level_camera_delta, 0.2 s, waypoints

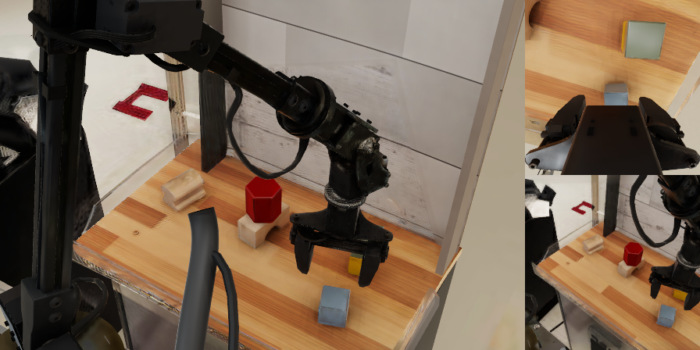R 76 518 463, -2 100 -1, 97 2 -25, 55. Camera 585, 0 65 76, 100 0 0

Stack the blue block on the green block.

R500502494500500499501
